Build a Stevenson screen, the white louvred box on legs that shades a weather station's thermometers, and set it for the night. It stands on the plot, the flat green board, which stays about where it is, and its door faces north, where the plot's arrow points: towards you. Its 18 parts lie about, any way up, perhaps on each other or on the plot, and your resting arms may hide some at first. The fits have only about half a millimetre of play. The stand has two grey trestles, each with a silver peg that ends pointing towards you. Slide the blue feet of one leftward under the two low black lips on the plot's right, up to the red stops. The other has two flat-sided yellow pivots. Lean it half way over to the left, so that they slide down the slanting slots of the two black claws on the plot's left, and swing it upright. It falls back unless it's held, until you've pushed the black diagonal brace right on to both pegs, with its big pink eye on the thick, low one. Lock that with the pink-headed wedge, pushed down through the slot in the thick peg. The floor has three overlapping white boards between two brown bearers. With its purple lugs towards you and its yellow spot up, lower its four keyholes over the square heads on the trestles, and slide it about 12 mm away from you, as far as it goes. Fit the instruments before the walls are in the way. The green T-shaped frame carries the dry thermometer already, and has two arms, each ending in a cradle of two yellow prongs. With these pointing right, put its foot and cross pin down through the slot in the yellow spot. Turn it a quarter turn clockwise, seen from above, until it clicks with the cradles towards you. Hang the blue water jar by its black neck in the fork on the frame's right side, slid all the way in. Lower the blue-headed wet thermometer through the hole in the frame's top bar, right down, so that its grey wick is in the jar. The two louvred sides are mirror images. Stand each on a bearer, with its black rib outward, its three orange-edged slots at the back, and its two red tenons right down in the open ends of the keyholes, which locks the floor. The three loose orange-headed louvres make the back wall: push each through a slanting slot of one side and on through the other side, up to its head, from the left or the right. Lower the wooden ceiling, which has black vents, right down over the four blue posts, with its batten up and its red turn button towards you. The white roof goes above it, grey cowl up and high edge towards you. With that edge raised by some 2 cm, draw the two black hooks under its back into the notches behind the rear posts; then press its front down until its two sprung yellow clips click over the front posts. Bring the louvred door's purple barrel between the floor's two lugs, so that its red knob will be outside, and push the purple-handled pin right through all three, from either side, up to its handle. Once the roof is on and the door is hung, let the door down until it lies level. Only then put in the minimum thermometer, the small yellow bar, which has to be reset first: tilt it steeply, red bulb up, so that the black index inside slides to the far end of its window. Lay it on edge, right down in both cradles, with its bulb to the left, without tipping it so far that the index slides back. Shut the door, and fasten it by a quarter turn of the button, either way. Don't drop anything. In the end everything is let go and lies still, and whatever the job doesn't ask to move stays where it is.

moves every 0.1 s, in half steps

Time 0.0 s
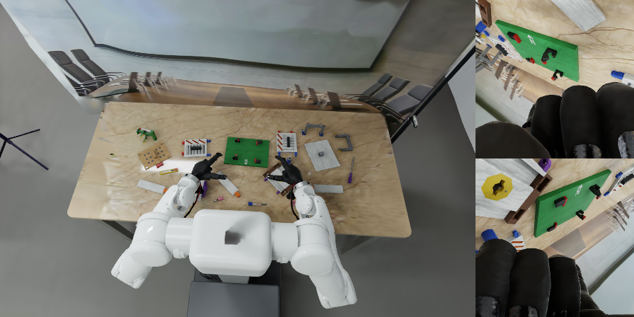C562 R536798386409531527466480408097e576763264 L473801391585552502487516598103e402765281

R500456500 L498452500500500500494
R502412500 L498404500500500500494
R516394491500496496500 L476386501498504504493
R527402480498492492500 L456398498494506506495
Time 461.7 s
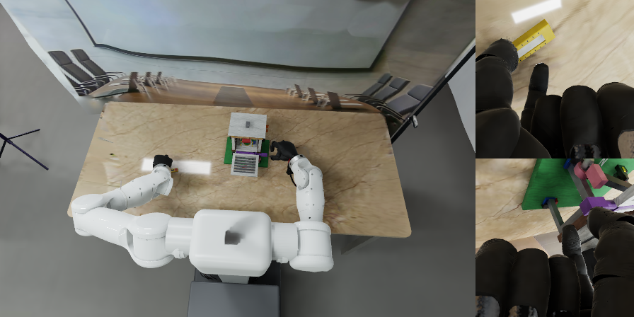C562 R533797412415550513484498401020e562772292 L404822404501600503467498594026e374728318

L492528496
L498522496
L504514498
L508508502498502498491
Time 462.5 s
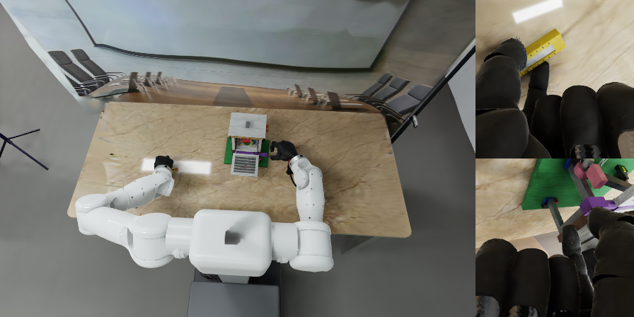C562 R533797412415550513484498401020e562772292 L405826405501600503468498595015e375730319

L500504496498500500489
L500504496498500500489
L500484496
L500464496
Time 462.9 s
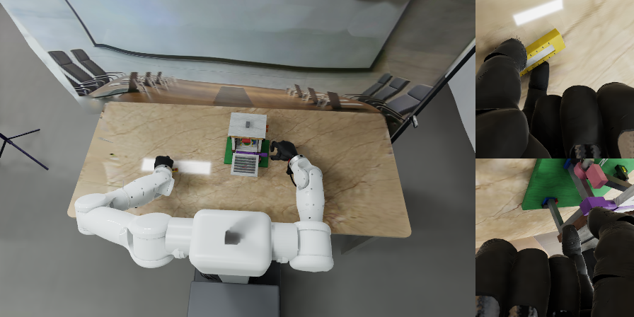C562 R533797412415550513484498401020e562772292 L405824404501600501467499595015e375729319

L500470500
L498486502
hold
hold
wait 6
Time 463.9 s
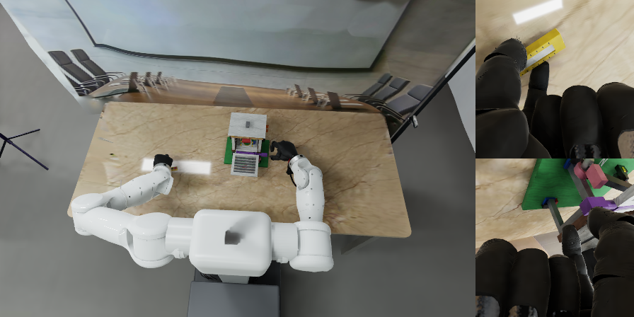C562 R533797412415550513484498401020e562772292 L405821404501600501468499595015e374727319

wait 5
L500512500
L500524500
L502528498
L504524496
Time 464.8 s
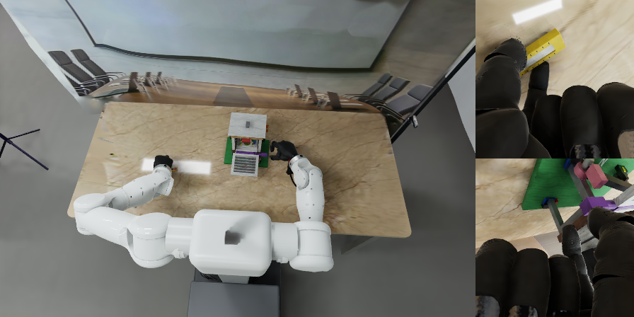C562 R533797412415550513484498401020e562772292 L405824405501600502467499595015e375729319

L502512496500500498514
L498506496
L496502496500500500508
L494500498
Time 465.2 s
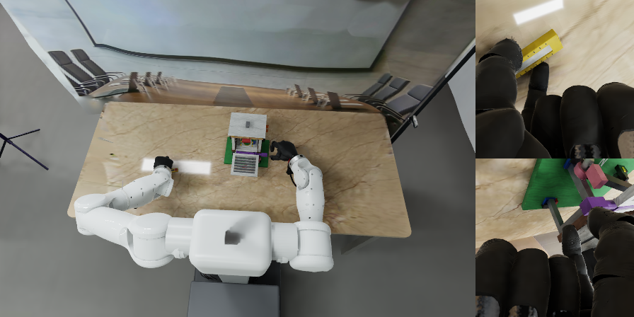C562 R533797412415550513484498401020e562772292 L405825404502600502467499595021e375729319

L496502498
L498506498
L502508502
L506508504
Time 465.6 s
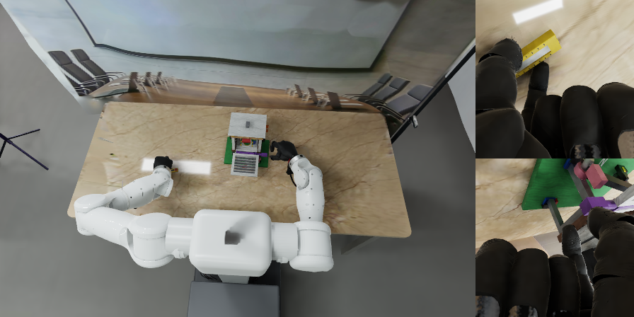C562 R533797412415550513484498401020e562772292 L404826404501600502467498595021e375729319

L506508502498500500478
L506508498498502500478
L500500500500500500489
L500500500500500500489
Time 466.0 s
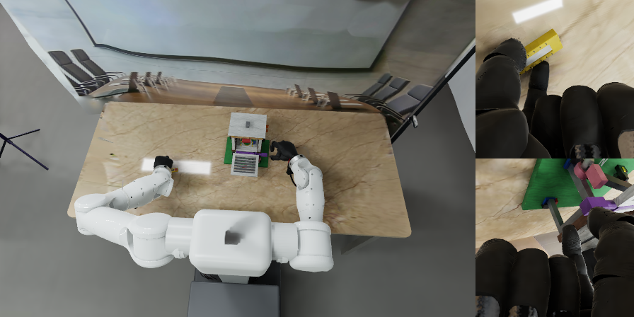C562 R533797412415550513484498401020e562772292 L405825404501600502468498595016e375729319

L500502498500500500489
hold
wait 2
L498500500500500500514
L496500498
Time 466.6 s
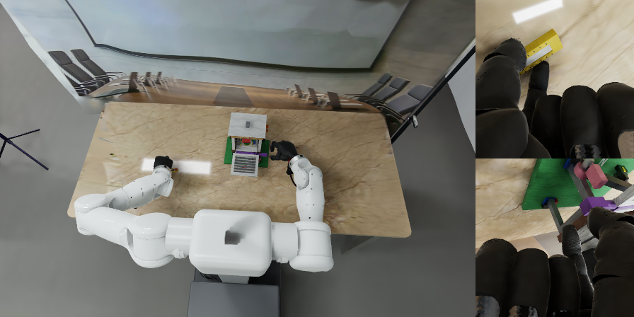C562 R533797412415550513484498401020e562772292 L404825404501600502468498595018e375729319

L494500498500500500507
L494500496
L498502498
L504504498
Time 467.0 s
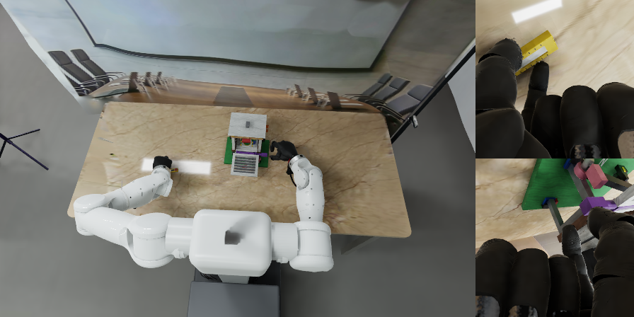C562 R533797412415550513484498401021e562772292 L404825404501600503467498595021e375729319

L508506500
L510506501
L506504502500500500478
L504504500498500500478
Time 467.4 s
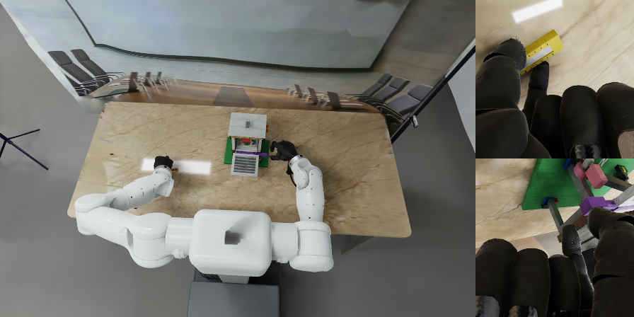C562 R533797412415550513484498401021e562772292 L405826405501600503467498595016e375729319

L502502500498500500489
L502502500500500500489
L502502498500500500489
L502472498
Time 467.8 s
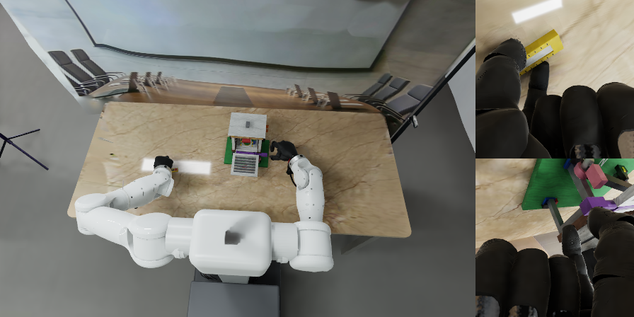C562 R533797412415550513484498401021e562772292 L405825404501600502467499594016e375729319

L502444498
L500452506
L500480504
L500498500
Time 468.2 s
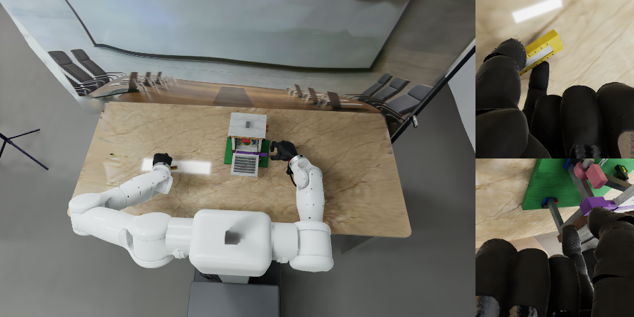C562 R533797412415550513484498401021e562772292 L405819404501600502467498594016e373725318

hold
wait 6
L525466489503506486490
L551434475505512474490
L557416473506514470490
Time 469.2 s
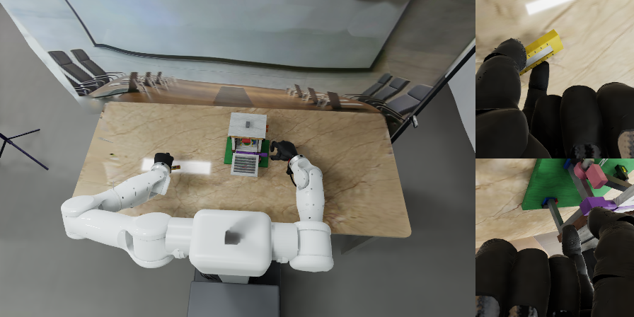C562 R533797412415550513484498401021e562772292 L412810401514599504473500596016e370720313

L556416471506516468490
L556416471506514470490
L556416471506514470490
L558416471508514468490
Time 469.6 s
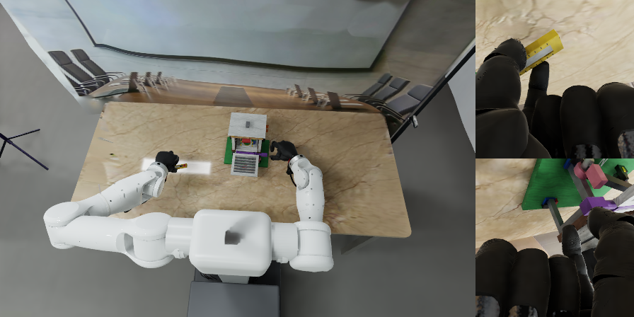C562 R533797412415550513484498401021e562772292 L423796396534594504482502598016e366712305

L555414473508514469490
L557416473506514470490
L559416475506514470490
L557422473506514468490
